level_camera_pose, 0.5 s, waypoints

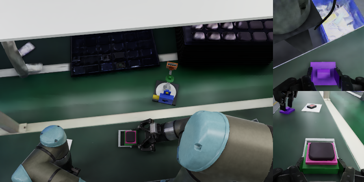R -7 1007 248, -81 59 -1, -2 -1 100, 67. L -294 998 89, -10 95 -29, -95 0 33, 46. Camera 1024, 0 90 43, 100 0 0
R498752312419559499498499600067 L427750272490595471405500533046

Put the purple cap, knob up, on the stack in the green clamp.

R498752312419559499499499600058 L427750272490595471405500533018
